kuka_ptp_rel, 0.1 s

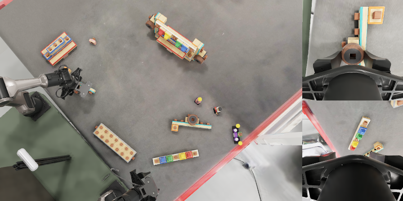R joints -11 45 -43 -2 57 3, 197 -348 213, 55 -12 -83, 23 97 1, 72. L joints -19 90 -43 2 53 51, 215 233 48, -2 5 -100, 95 32 0, 51. Camera 304 -226 1498, 10 10 -99, 74 -68 0

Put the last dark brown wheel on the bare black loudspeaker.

R: GRIP(71.9)
L: PTP_REL {A1 1.50, A2 -0.84, A3 0.87, A4 -1.78, A5 -1.07, A6 2.95}
L: GRIP(38.2)
